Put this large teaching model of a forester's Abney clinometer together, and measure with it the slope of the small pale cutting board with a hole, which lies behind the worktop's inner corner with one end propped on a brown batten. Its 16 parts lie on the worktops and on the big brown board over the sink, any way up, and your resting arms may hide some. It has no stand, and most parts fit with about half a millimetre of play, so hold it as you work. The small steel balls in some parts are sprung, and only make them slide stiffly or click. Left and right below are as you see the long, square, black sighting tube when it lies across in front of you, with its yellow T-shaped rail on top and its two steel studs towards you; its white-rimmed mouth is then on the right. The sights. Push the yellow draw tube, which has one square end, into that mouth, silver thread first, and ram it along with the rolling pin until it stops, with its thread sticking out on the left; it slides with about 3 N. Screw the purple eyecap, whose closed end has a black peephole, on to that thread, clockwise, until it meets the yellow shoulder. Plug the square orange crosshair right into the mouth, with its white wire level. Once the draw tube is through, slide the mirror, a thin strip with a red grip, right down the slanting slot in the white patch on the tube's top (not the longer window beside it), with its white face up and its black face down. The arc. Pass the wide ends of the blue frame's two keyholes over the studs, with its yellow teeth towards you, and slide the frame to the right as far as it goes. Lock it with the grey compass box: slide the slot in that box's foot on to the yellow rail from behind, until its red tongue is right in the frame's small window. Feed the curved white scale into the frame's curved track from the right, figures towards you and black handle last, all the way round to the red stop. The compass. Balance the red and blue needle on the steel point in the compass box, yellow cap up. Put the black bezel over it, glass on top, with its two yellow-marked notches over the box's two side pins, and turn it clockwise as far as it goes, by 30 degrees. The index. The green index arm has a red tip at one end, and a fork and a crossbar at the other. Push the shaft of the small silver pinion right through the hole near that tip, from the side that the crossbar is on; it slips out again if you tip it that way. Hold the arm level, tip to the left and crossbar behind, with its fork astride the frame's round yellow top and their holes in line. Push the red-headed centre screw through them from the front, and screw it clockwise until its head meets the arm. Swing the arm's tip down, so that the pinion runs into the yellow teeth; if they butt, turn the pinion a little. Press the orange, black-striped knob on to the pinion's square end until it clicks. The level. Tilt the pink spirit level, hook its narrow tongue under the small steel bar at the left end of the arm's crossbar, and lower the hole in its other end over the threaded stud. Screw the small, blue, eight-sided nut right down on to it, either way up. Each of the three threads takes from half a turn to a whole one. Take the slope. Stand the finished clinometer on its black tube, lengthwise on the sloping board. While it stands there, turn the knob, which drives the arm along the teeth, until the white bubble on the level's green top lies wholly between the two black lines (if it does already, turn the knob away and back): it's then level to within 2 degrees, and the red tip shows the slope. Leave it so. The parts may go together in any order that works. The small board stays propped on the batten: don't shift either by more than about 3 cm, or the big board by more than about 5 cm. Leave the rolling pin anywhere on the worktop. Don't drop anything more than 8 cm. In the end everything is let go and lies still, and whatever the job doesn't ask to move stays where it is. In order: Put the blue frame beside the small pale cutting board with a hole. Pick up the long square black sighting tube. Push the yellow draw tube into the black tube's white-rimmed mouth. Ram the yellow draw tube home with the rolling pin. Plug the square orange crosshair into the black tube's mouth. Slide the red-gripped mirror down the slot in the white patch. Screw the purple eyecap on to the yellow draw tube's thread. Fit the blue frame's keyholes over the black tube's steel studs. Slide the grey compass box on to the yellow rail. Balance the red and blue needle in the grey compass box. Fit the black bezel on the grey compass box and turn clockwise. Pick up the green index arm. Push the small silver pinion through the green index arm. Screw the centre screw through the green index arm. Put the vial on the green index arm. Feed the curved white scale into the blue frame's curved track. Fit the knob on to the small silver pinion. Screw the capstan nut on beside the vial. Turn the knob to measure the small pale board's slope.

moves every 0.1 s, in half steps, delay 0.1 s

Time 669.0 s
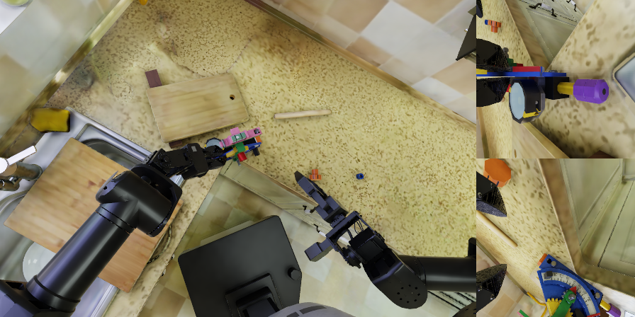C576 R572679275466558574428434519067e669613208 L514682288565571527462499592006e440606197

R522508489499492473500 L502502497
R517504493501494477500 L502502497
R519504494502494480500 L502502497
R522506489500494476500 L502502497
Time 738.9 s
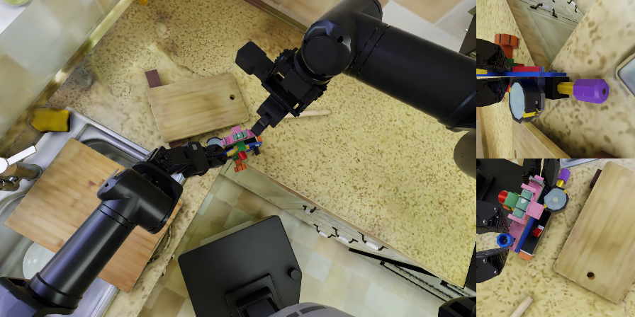C576 R536659303494600496570507571020e589560264 L515682289565571526462500593006e441606198

R503504499498526499500 L498506496
R502504497497508501500 L498506496
L498506496
L498506496
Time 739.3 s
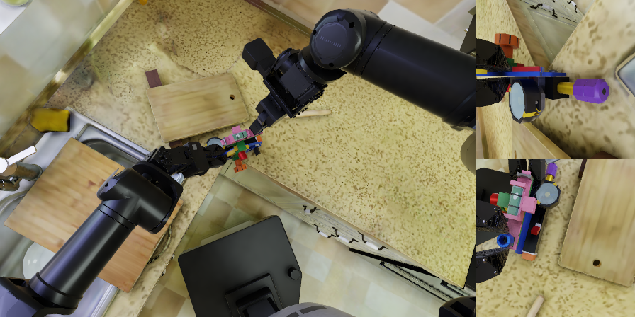C576 R536660303494600496580507559020e590560264 L515682289565571526462500593006e441606198

L498506496
L498506496
L498506496
L498506496
L498506496
L498506496
L498506496
L498506496
L498506496
R500500500500500500516 L498506496
R502498501500500500516 L498506496
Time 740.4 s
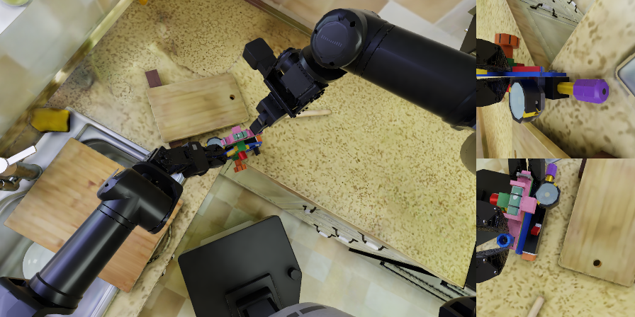C576 R536660303494600495581508559022e590560264 L515682289565571526462500593006e441606198

R502498501503472499513 L498506496
R502498504506446502505 L498506496
R492494504507438505500 L498506496
R491494499504438505500 L498506496
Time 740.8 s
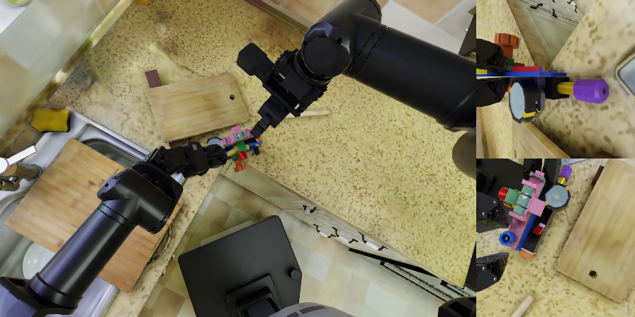C576 R537660303494600496559507580034e590561265 L515682289565571526462500593006e441606198

R494496498505438503500 L498506496
R496496499505440503500 L498506496
R501494503506440502500 L498506496
R505496506506440502500 L498506496
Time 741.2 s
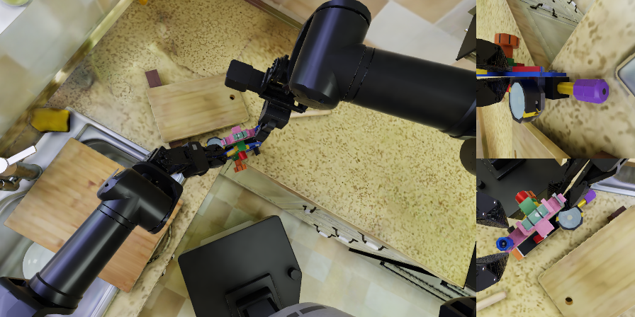C576 R535660302493600495524507597034e593559265 L515682289565571526462500593006e441606198

R507498505506442502500 L498506496
R508496506506442502500 L498506496
R507496507506442502500 L498506496
R508496510509442501500 L498506496
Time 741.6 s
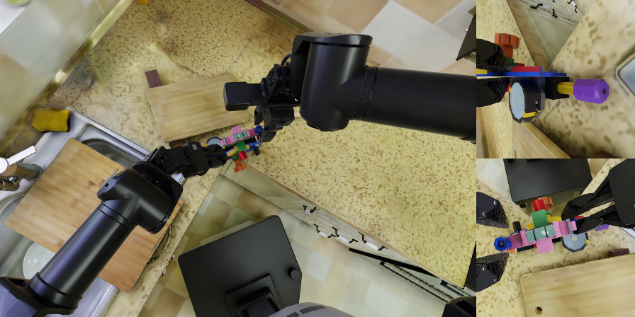C576 R535660302493600494481504598034e598556264 L515682289565571526462500593006e441606198

R507498507508442503500 L498506496
R505496506506442502500 L498506496
R507498507506442502500 L498506496
R504496508506440502500 L498506496
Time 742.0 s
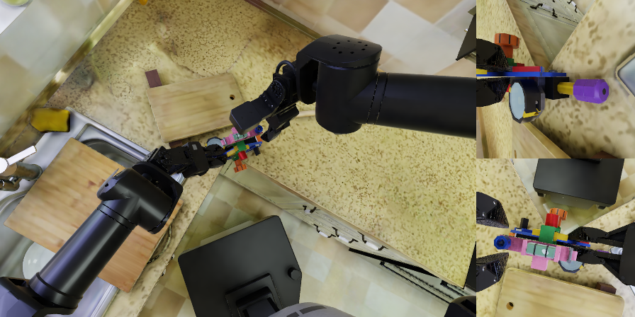C576 R535660302494600495436500577034e602555264 L515682289565571526462500593006e441606198

R506498509506438502500 L498506496
R504498512507438505500 L498506496
R505500511505440503500 L498506496
R506500509505442503500 L498506496
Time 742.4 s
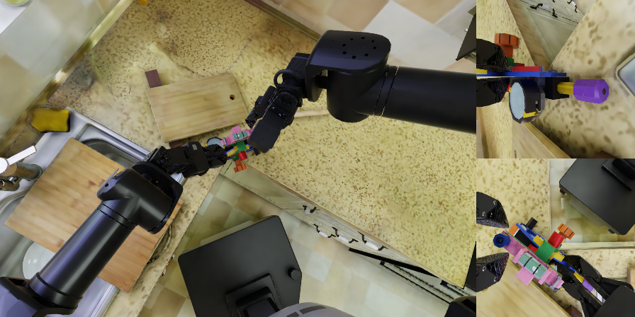C576 R536660302494600495409496540034e604556264 L515682289565571526462500593006e441606198

R503498509505444503500 L498506496
R500498510505446503500 L498506496
R496498509507448505500 L498506496
R495498507505450503500 L498506496
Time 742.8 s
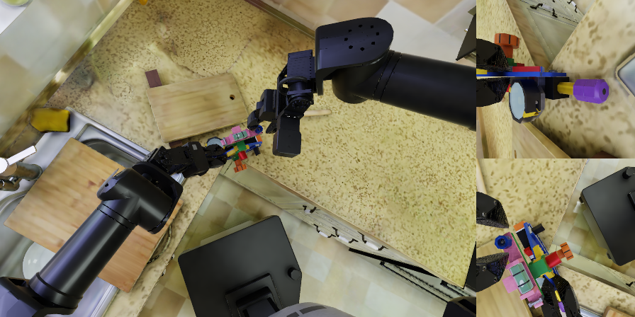C576 R537660302494600495400494505034e603560265 L515682289565571526462500593006e441606198

R497498508505452503500 L498506496
R496498509505452503500 L498506496
R497498505505452503500 L498506496
R494498505504454505500 L498506496
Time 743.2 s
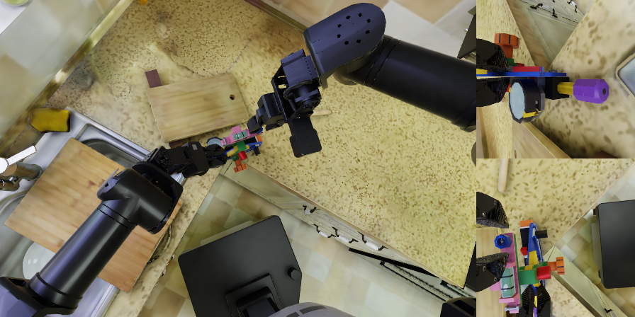C576 R537660302494600496405493469034e598563266 L515682289565571526462500593006e441606198

R495496504502454504500 L498506496
R494496505503454502500 L498506496
R491496503505452503500 L498506496
R490496500504452505500 L498506496
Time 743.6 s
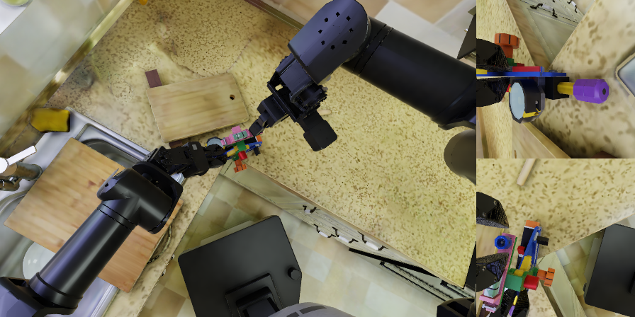C576 R537660303495600496422493438034e592566266 L515682289565571526462500593006e441606198

R489494498501452506500 L498506496
R488494496501452506500 L498506496
R487494494502452504500 L498506496
R493496495502452504500e509460494 L498506496
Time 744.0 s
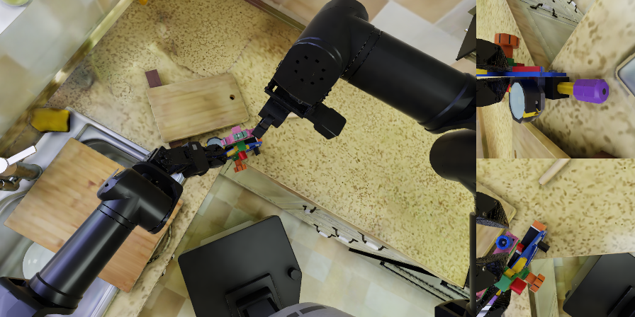C576 R536661303494600496451493413034e591567266 L515682289565571526462500593006e441606198

R498494499503452502500e513452492 L498506496
R515494506507452497500 L498506496
R508496503504452501500 L498506496
R506496502504452501500 L498506496
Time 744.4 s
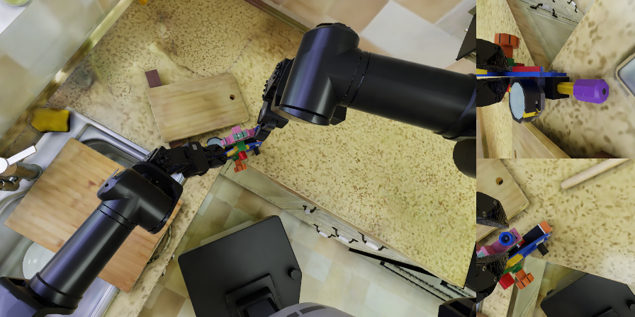C576 R535660303493600495480494402034e593561265 L515682289565571526462500593006e441606198

R509496501504452501500 L498506496
R507496500503452499500 L498506496
R509496501503452499500 L498506496
R508496503504452501500 L498506496
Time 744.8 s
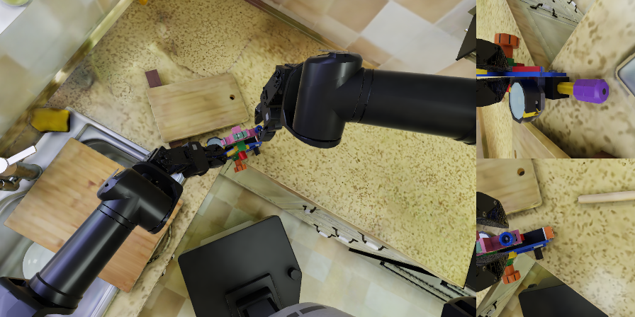C576 R535660302493600495520497402034e598557264 L515682289565571526462500593006e441606198

R509496504504452501500 L498506496
R508496503504450501500e517480493 L498506496
R508496503504448501500e515482493 L498506496
R513496506504446501500 L498506496
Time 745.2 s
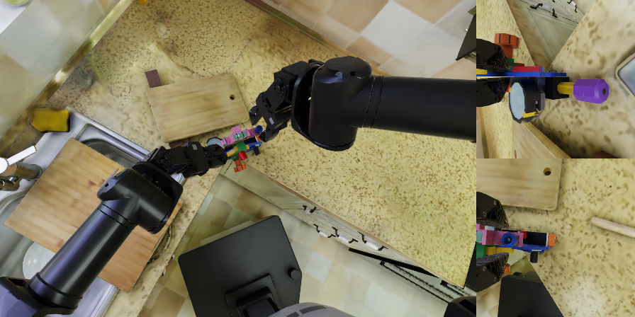C576 R535660302493600496550500414034e602555264 L515682289565571526462500593006e441606198

R511496505504442501500 L498506496
R511498505504440501500 L498506496
R507496507504440501500 L498506496
R509498508504440501500 L498506496
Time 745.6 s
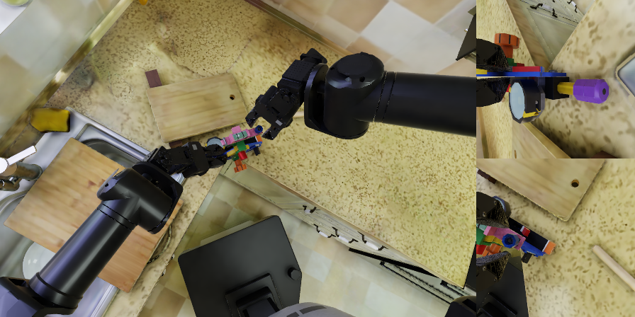C576 R535660302493600495583503444034e605555264 L515682289565571526462500593006e441606198

R510500507504438501500 L498506496
R509500508506438502500e491508503 L498506496
R508500510504466501500e490502500 L498506496
R508500510502492497500 L498506496
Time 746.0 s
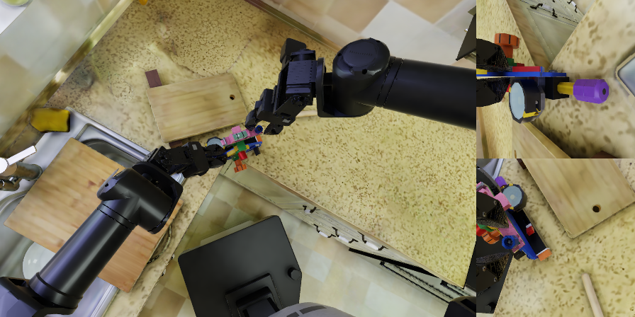C576 R535660302493600495599506485034e605557265 L515682289565571526462500593006e441606198

R505498506 L498506496
R505498503 L498506496
R505498503 L498506496
R505498503 L498506496
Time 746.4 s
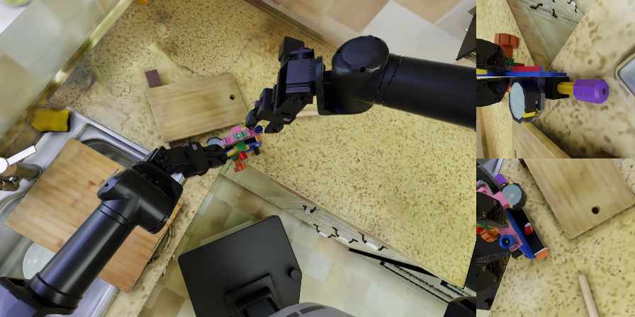C576 R536660302494600495599506485034e604557265 L515682289565571526462500593006e441606198

R502498504 L498506496
R502498504 L498506496
L498506496
L498506496
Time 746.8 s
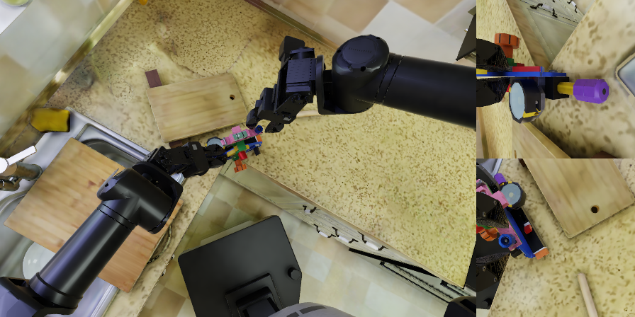C576 R536660303494600495599505485034e605557265 L515682289565571526462500593006e441606198

L498506496
L498506496
L498506496
R502502501499500504495 L498506496
R502506501499500509495 L498506496
R503506502500502507500 L498506496
R501504498498500503492 L498506496
R499502497499500502492 L498506496
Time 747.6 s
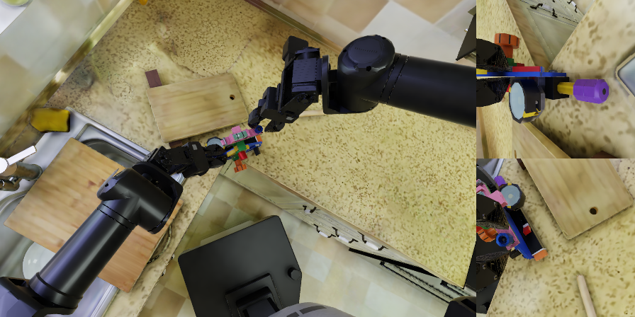C576 R537660303491599495598509485029e606558265 L515682289565571526462500593006e441606198

R498502499500500500492 L498506496
R498502499500500500492 L498506496
R500500500500500500492 L498506496
R500500500500500500492 L498506496
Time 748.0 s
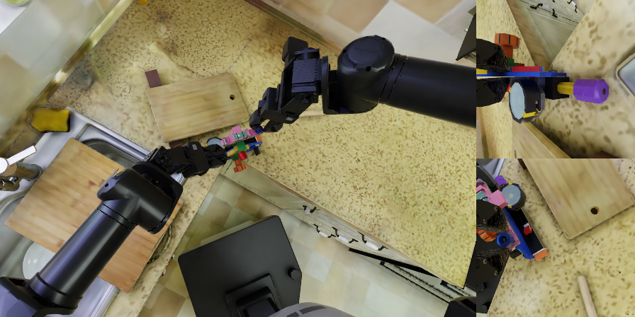C576 R537660303491599495598509485021e606558265 L515682289565571526462500593006e441606198

R500500500500500500492 L498506496
R500500500500500500495 L498506496
R500500500500500500495 L498506496
R498500499500500500506 L498506496
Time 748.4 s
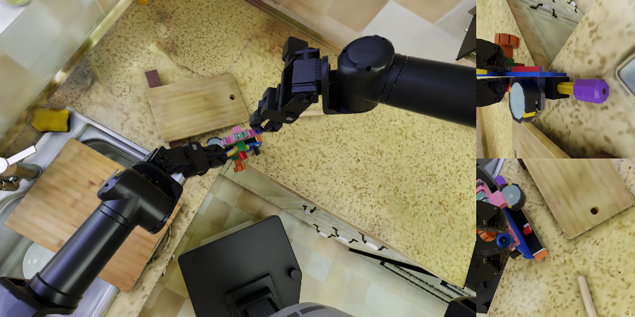C576 R536660303491599495598509485020e606558265 L515682289565571526462500593006e441606198

R497502498 L498506496
R498502499497514501500 L498506496
R498502499497528501500 L498506496
R499500497496534499500 L498506496
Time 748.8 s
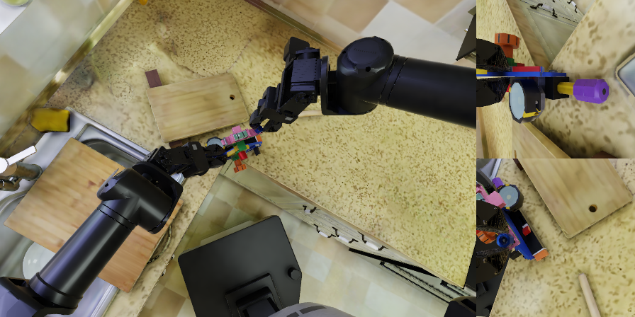C576 R536661304490599495597508477020e606558265 L515682289565571526462500593006e441606198

R498498496497534498500 L498506496
R498498496497534498500e492482494 L498506496
R498498496497532498500 L498506496
R499498497497532498500 L498506496
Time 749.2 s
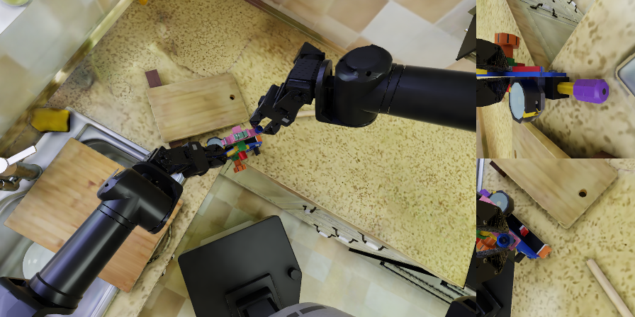C576 R536661303490599495587506451020e606555264 L515682289565571526462500593006e441606198

R498500499496534499500 L498506496
R497500498496534499500 L498506496
R497498498498532499500 L498506496
R497498498498532499500 L498506496
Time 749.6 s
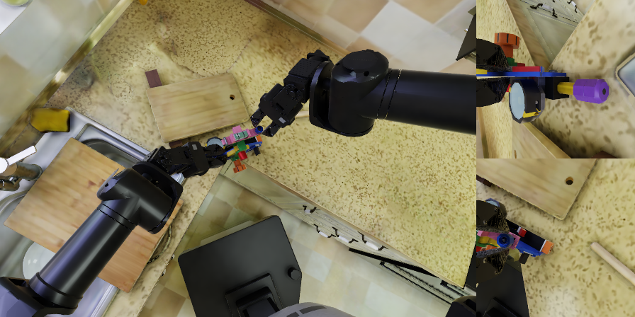C576 R537661303490599495574504433020e605554263 L515682289565571526462500593006e441606198

R497498498497532498500 L498506496
R497498498497532498500 L498506496
R496498499497534498500 L498506496
R496498499496534499500 L498506496
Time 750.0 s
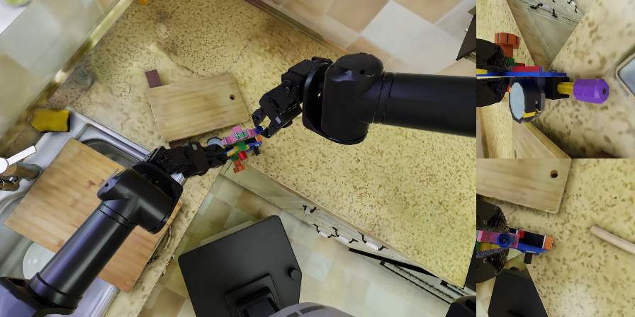C576 R537661303490599495555501417020e603553263 L515682289565571526462500593006e441606198

R496500499497532501500 L498506496
R497500498498532499500e482494497 L498506496
R497500498497532498500e478494497 L498506496
R496498499497530498500 L498506496
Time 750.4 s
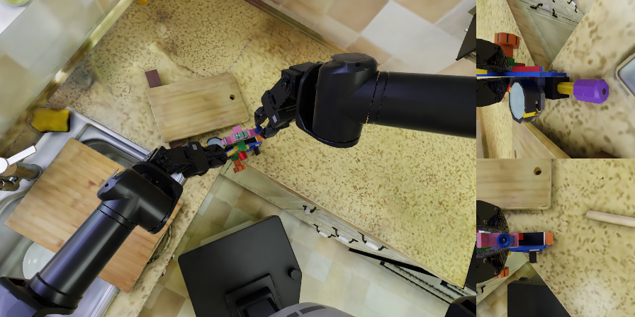C576 R537661303490599495533499406020e600553263 L515682289565571526462500593006e441606198

R496498499497530501500 L498506496
R496500499497532501500 L498506496
R497500498496532499500 L498506496
R497500498497532498500 L498506496
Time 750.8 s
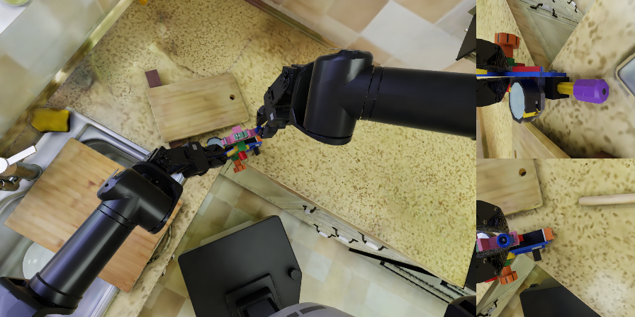C576 R537661303490599495511496401020e597553263 L515682289565571526462500593006e441606198

R496500499497532498500 L498506496
R496500499497532498500 L498506496
R497502501496532499500 L498506496
R497500501496532499500 L498506496
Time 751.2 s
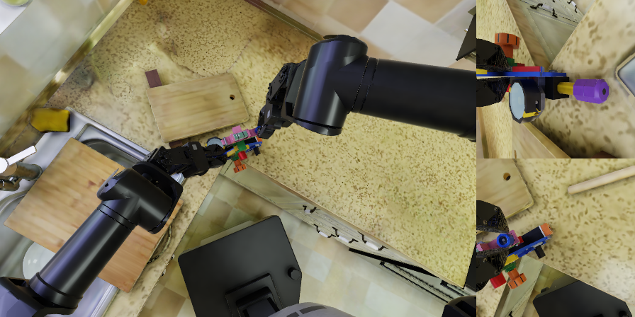C576 R537661303490599495487494401020e594555263 L515682289565571526462500593006e441606198

R497500501497532501500 L498506496
R497500501498532499500 L498506496
R498500499497532498500 L498506496
R498502499497532498500 L498506496
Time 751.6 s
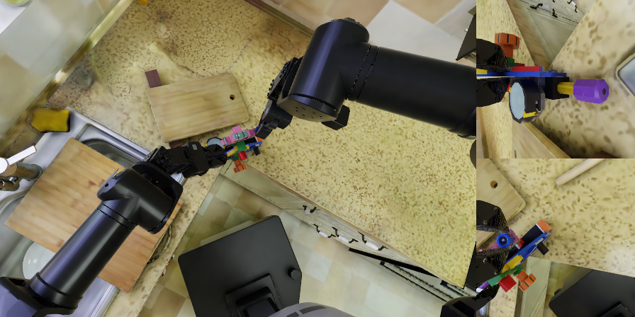C576 R536661303490599495465492407020e593558264 L515682289565571526462500593006e441606198

R497502501496532499500 L498506496
R497500501496532499500 L498506496
R498500499497534498500 L498506496
R500502500497536498500 L498506496
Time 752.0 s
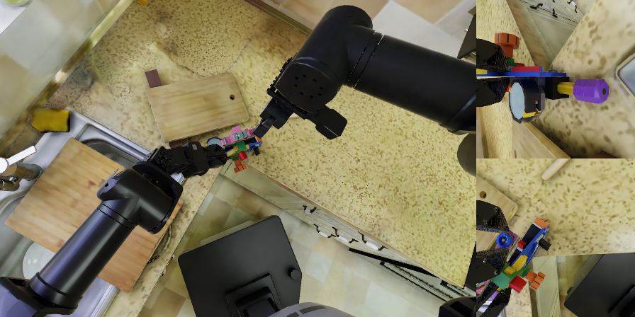C576 R536661303490599495444490418020e591560264 L515682289565571526462500593006e441606198

R500502500496536499500 L498506496
R500502500496538499500 L498506496
R500502500496540499500 L498506496
R501502498497522498500 L498506496
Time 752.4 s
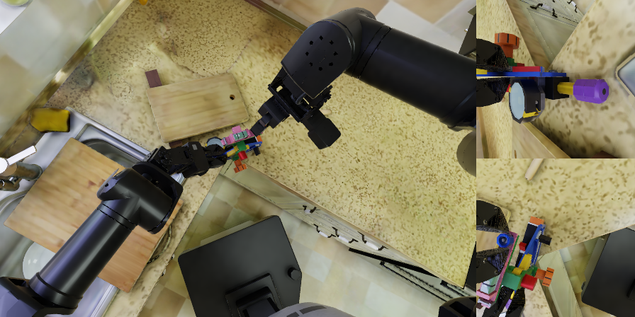C576 R536661303490599496421489439020e591561265 L515682289565571526462500593006e441606198

L498506496
L498506496
L498506496
L498506496
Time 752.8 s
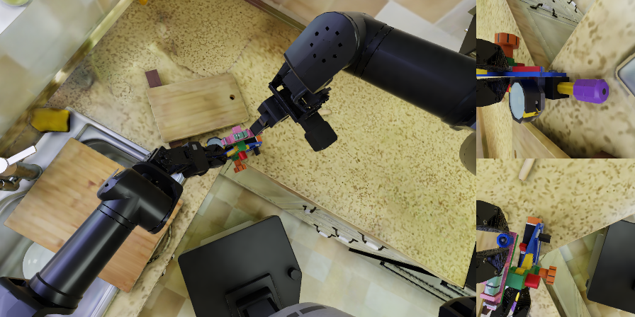C576 R536662303490599495420489441020e591561265 L515682289565571526462500593006e441606198

L498506496
L498506496
L498506496
L498506496
L498506496
L498506496
L498506496
L498506496
R500498500498500503500 L498506496
R501498498497500505500 L498506496
R500500500496514502500 L498506496
R503502499496526499500 L498506496
R503502499496532499500 L498506496
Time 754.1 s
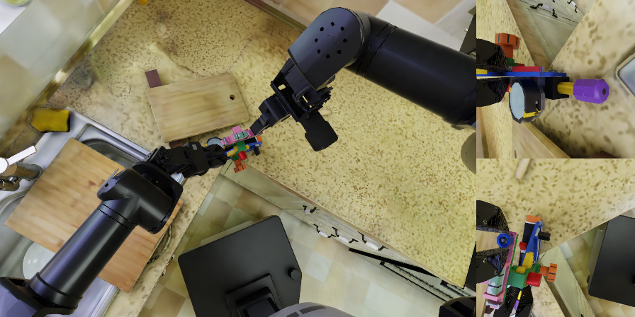C576 R536661303488599494415487449020e592561265 L515682289565571526462500593006e441606198

R503500499497532498500 L498506496
R503500499497532498500 L498506496
R504500498497530498500e525498503 L498506496
R504500498494530498500e528500502 L498506496
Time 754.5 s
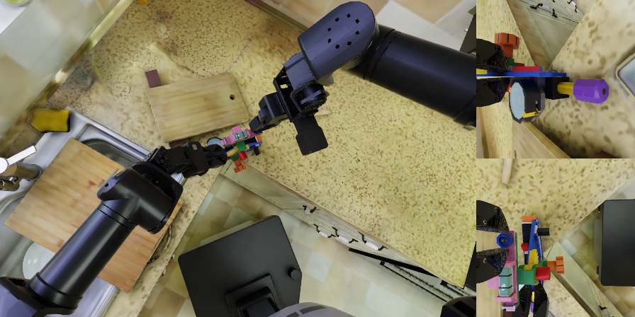C576 R536661303488599494406487468020e595559265 L515682289565571526462500593006e441606198

R501500498496532499500 L498506496
R502502501497532498500 L498506496
R504500498497530498500 L498506496
R503500499497530498500 L498506496
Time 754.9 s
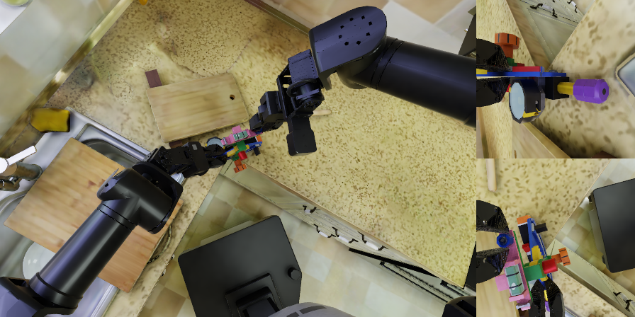C576 R536662303488599494401488491020e599558265 L515682289565571526462500593006e441606198

R502500497497530498500 L498506496
R503500499497532498500 L498506496
R504500498496532499500 L498506496
R503500499497530498500 L498506496
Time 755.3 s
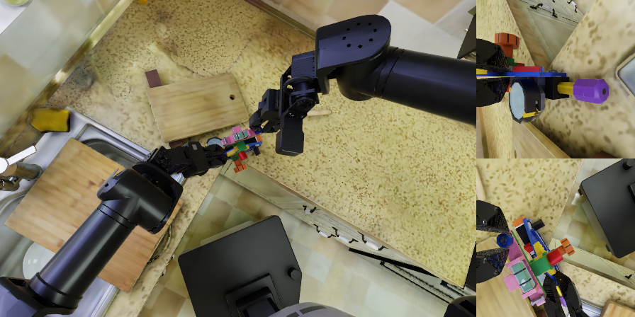C576 R536662303488599494402489514020e601555264 L515682289565571526462500593006e441606198

R503500499495530497500 L498506496
R501498498495530497500 L498506496
R503498499497532498500 L498506496
R503500499497532498500 L498506496
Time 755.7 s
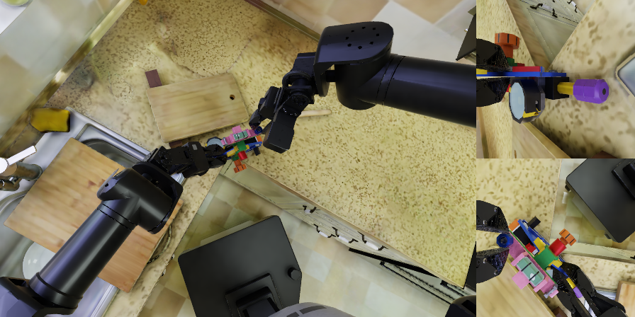C576 R536662303488599493408491537020e601553263 L515682289565571526462500593006e441606198

R503500499497532498500 L498506496
R503500499497532498500 L498506496
R503500499498532496500 L498506496
R502500501498534496500 L498506496
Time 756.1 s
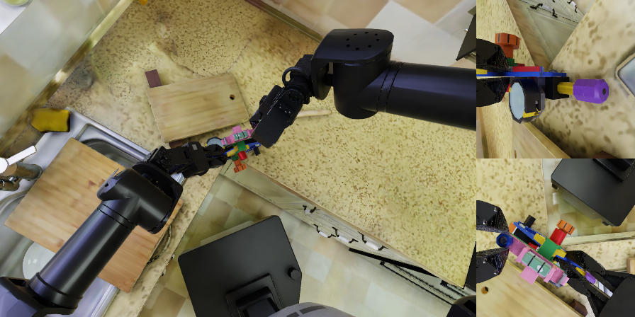C576 R536662303488599494419494559020e601551262 L515682289565571526462500593006e441606198

R502498501497534498500 L498506496
R502498501497534498500 L498506496
R502498501497534498500 L498506496
R500498500495534497500 L498506496
